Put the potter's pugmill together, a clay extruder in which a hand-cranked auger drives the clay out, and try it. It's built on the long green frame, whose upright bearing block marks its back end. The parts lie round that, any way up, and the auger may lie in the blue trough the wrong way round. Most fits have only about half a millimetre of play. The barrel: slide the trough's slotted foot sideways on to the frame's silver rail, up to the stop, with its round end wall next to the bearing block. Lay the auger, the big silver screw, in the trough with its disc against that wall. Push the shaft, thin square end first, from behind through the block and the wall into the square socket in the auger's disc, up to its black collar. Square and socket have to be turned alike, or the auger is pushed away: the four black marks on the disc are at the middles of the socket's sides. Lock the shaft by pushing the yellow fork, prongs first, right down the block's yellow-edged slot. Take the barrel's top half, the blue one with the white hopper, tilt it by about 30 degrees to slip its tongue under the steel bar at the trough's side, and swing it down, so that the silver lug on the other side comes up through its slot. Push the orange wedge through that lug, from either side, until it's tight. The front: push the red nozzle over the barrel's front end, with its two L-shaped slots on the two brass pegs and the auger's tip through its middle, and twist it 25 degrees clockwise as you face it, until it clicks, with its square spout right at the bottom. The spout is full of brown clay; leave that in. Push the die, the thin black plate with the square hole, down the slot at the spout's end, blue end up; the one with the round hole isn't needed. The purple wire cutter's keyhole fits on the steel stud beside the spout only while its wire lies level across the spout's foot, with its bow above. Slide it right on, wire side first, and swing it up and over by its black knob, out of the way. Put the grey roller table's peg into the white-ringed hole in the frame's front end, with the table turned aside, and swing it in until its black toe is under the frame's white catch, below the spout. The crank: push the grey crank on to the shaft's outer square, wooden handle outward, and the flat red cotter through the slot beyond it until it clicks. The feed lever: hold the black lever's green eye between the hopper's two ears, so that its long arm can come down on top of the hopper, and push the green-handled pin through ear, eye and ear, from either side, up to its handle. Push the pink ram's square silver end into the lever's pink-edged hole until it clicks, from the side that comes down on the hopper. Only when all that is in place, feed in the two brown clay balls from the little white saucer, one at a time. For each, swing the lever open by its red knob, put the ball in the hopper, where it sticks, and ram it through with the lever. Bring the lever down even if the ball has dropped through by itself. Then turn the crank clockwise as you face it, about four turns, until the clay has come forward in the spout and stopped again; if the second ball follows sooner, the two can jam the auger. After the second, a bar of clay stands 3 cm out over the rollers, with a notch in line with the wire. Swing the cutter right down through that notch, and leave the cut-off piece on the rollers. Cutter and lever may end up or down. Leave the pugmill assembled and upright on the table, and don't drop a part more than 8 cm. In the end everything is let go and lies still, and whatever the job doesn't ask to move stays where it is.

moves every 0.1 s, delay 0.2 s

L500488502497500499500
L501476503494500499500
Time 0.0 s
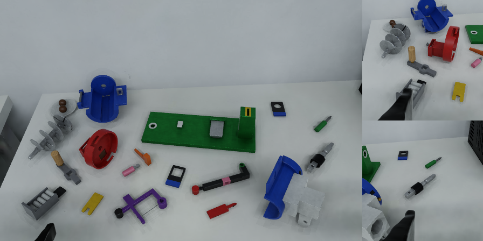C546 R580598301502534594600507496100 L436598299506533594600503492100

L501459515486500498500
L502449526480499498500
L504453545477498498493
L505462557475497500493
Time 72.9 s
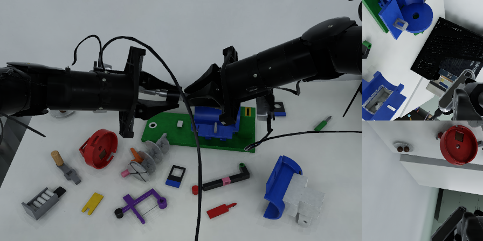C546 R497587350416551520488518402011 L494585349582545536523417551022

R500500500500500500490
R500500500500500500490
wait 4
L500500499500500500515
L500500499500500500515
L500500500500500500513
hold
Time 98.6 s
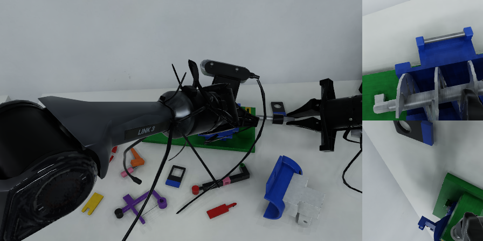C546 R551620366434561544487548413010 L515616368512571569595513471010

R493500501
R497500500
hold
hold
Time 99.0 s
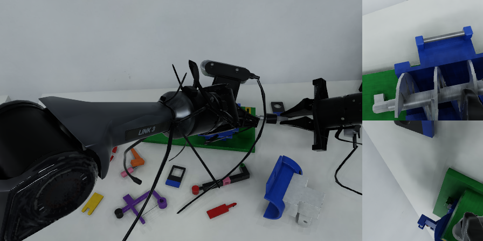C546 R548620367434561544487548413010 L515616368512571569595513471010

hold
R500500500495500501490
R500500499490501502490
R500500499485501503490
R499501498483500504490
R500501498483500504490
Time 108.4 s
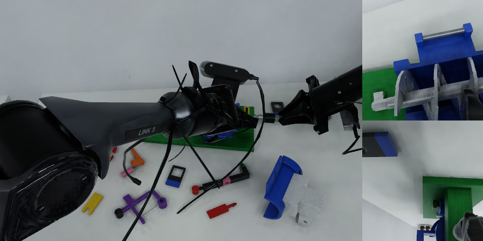C546 R547620367429569514484504401010 L515617368511572569595513471010

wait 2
R498500500
R496500500
R493499501
R491500501
R490500502
R489500503
R488499504
R487500504
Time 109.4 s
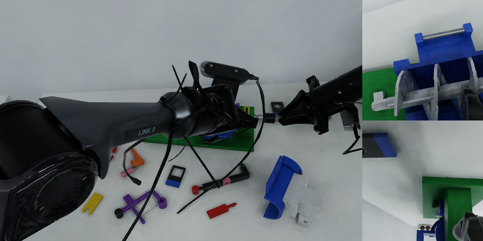C546 R547620367429569514484503401010 L515617368511572569595513471010

R488500504
R488500504
R488500504
R488500504
R489500503
R489500503
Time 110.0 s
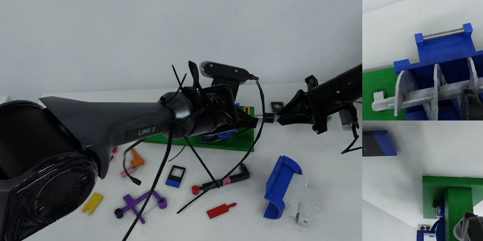C546 R547620367430570514484504401010 L515617368511572569595513471010

R489500503
R489500503
R489500503
R489500503
R489500503
R489500503
R489500503
R489500503
R498500501
R506500500
R504501499496500502490
R501502498491500502490
R501500498496500501490
R500498498504500500490
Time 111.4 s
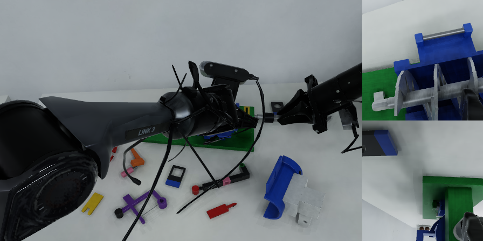C546 R547620367429570512485502401010 L515617368511572569595513471010

R499497499511500498490
R499496501515500498490
R499497503507500499490
R498498505498499501490
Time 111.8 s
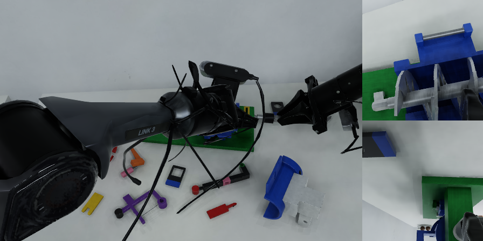C546 R547620367430570515484505401010 L515617368511572569595513471010

R497500505489500502490
R496502505486501503490
R495503502494502502490
R494504501503502500490
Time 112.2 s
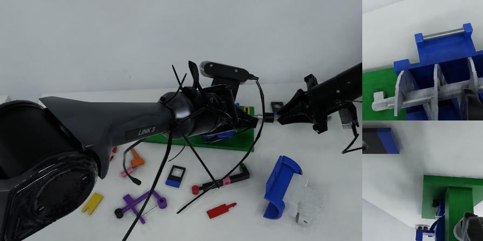C546 R547620367429570512487503401010 L515617368511572569595513471010

R492502499511502499490
R490500498515501498490
R490499499507501499490
R490499501498500501490
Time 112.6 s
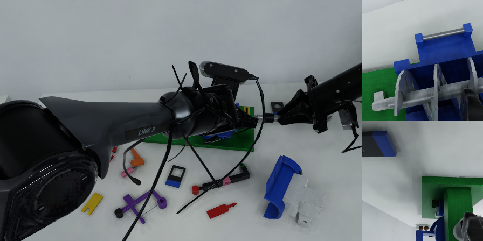C546 R547620367429569514485505401010 L515617368511572569595513471010

R488499502494501502490
R487500503494500502490
R488500503496501501490
R488500503
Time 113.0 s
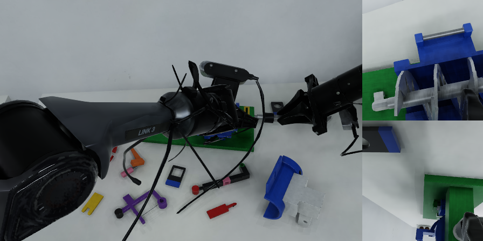C546 R547620367430570515485507401010 L515617368511572569595513471010

R488500502
R488500503
R488500503
R488500503
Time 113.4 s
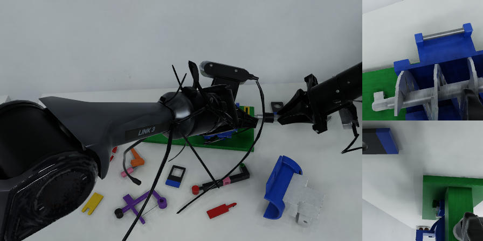C546 R547620367430570514485505401010 L515617368511572569595513471010

R488500503
R487500503
R488500503
R488500503
R488500503
R488500503
R488500503
R497501501
R506501500
R506501500
R504498501495500502490
R502496502490501503490
R502497503496501502490
R501499504504501500490
R500501504512501499490
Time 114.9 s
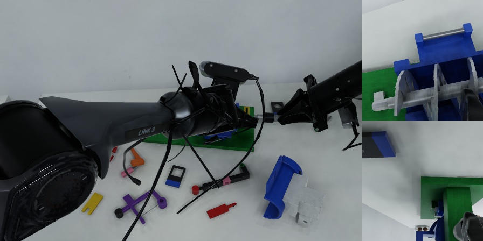C546 R547620367429570509486499401010 L515617368511572569595513471010

R499503503516502498490
R498503501507502499490
R497504500497502501490
R496502499489502502490
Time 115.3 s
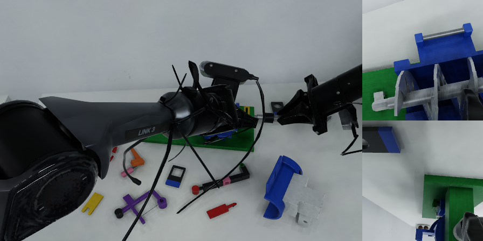C546 R547620367430569516486509401010 L515617368511572569595513471010

R495501498485502502490
R494499498493501501490
R492497498502501500490
R492497500510501499490
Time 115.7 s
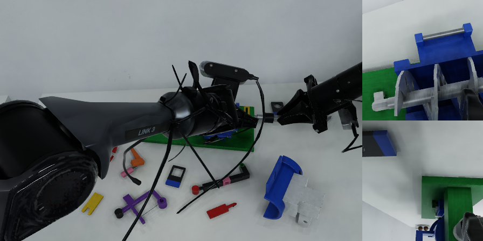C546 R547620367429570511485501401010 L515617368511572569595513471010

R491497502514501498490
R490499504506500500490
R489500504497500502490
R487500503494501502490
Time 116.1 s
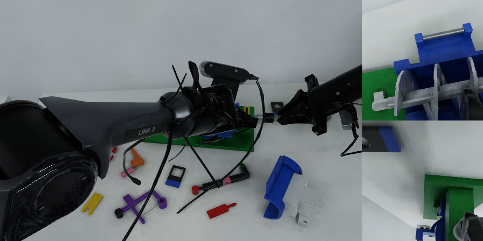C546 R547620367431570517485509402010 L515617368511572569595513471010

R486501502494501502490
R486501502497501502490
R486501503498501502490
R487501503
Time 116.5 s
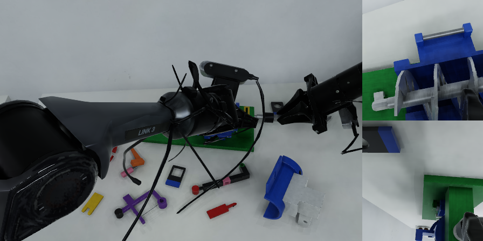C546 R547620367431571514486506401010 L515617368511572569595513471010

R487501502
R487501502
R486501503
R486501503
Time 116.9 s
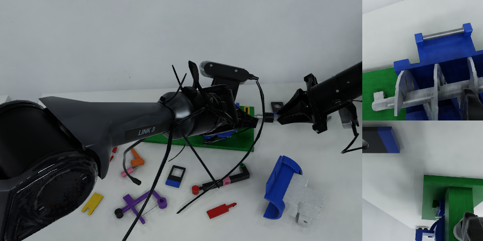C546 R547620367431571514486506401010 L515617368511572569595513471010

R487501502
R487501502
R486501503
R486501502
R487501502
R486501503
R490501502
R493500501
R496500501500501501490
R498500500
hold
R501500500 L500499502
R503500499500500500490 L501500504
R504500499 L501500504
R503500499 L501499505
R503500499 L501499507
R503500499 L501499506
R503500499 L500499506
R503500499 L500500505
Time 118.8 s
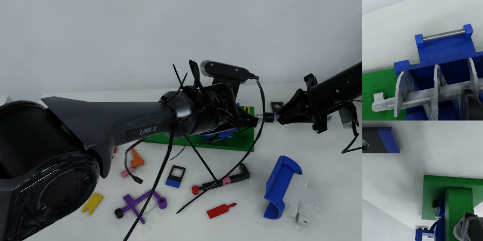C546 R547620367431571514486506401010 L515617368511572569595514471010

R503500499 L500499504
R503500499 L500499504
L500499504
L500499504
L500499503
L500500502
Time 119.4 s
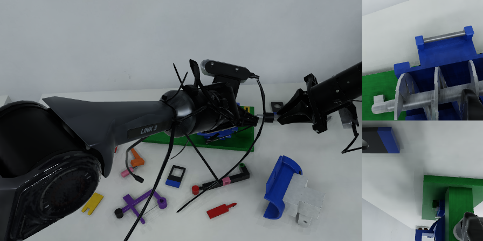C546 R547620367430571514486505401010 L515617369511572569595514471010

hold
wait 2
R501500499504499500490 L498500501
R502500499507499499490 L497500501
R503500498511499498490 L497500500500500500490
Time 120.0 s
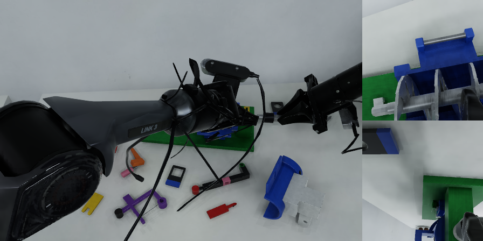C546 R547620367430570514486505401010 L515617369511572569595513471010

R503499498512499497490 L497500500500500500490
R502499499509499498490 L499500498
R500500499505498499490 L499500498
R499500499503498499490 L499500499
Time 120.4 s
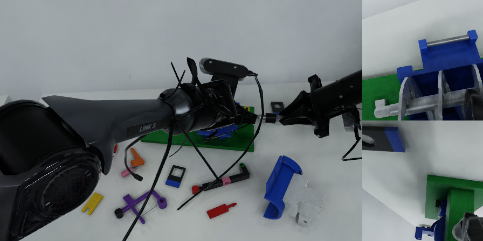C546 R548620367431569521485515402010 L515617370511572569595513471004

L499499501
L500499503
L500500505
L500499505
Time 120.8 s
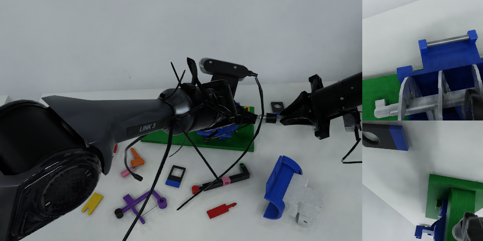C546 R548620367431569523485517403010 L515617370511572569595513471004

L500499504
L500499503
L500499503
L500500503
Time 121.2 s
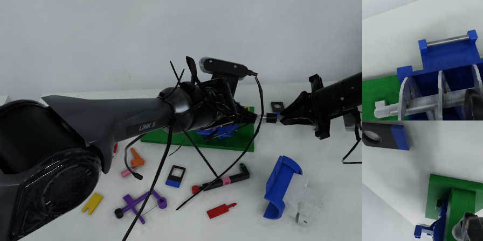C546 R548620367432569523486518403010 L515617370512572568595513470004

L500500503
hold
hold
hold
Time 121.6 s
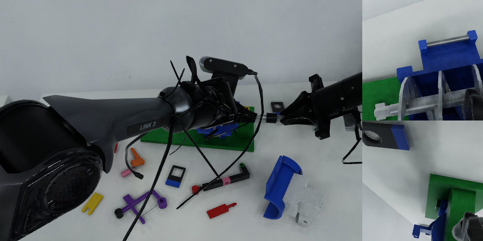C546 R548620367432569523486519403010 L515617371512572569595513470004

R497500500499500500490
R493500500
R491500501498501501490
R488500502
R488500502
R487500502498500502490
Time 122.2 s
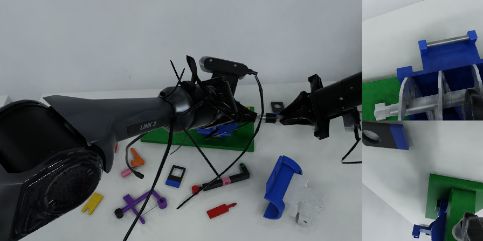C546 R548620367432569523485518403010 L515617371512572569595513471004

R486500503
R487500502
R489500502
R491501502
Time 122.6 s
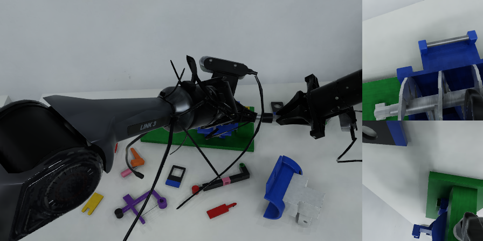C546 R546620367432570523485517403010 L515617371512572569595513471004

R491500502
R492500502
R492500502
R494500501
R496500500
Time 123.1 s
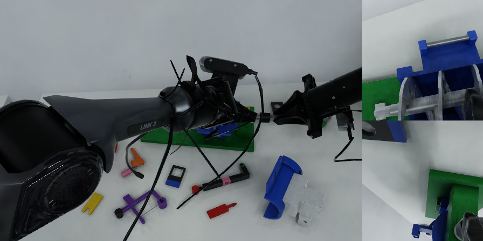C546 R545620367432569522485517403010 L515617371512572569595513471004

R497500500
R497500500
R497500500
R497500500
R498500500
R498500500
R498500500
R498500500
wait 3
R495500501 L501500500500500500514
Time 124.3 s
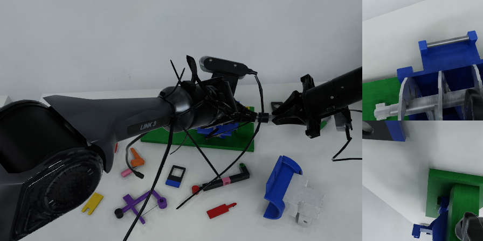C546 R544620368431569522485516402010 L515617371511572569595513471004

R492500501 L502500499500500500506
R491500502
R496500501 L498501498
R496500501 L498501497
R493500501 L498501497
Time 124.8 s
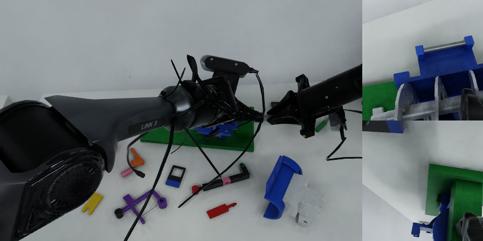C546 R541620368430568522485515402011 L516616372513571569595512470009

R490500502 L498501497
R490500502 L499501497
R491500502 L499501497
R492500501 L500501498
R493500501 L501501498
R493500501 L501501498
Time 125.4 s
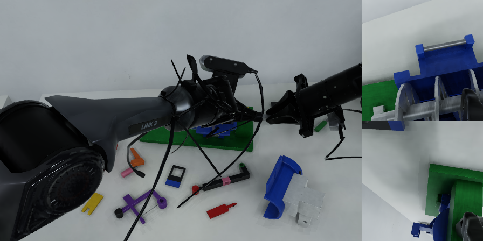C546 R541620368431569522485516402010 L515616372511571569595513471009

R493500501 L501501498
R493500501 L501501498
R493500501 L501501498
R493500501 L501501498
R493500501 L501500498
R493500501
R493500501
R493500501
R493500501
R496500500
R499500500
R499500500500500500514 L501495499
R498500500500500500513 L500489500
R502497499500500500510 L500482501
R516497501 L500476502
R517495501 L501474504
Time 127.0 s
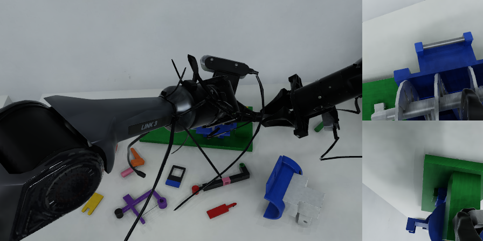C546 R538620367429567520487515402022 L515616371510572568594514471009

R517496501500502498500 L501476506502499498500
R520494501501503498500 L501480508503499497500
R522492500501503497500 L500483508503500497500
R523492500501502497500 L496487510503499498500
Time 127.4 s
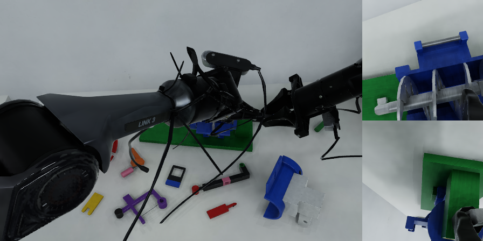C546 R538619367428567519487515402022 L516613369510574567594514470009

R524493500501503497500 L491490513502497499500
R527496500501503496500 L489492513502497499500
R528496501501503496500 L490493511502497500500
R527499502501504495500 L491496509
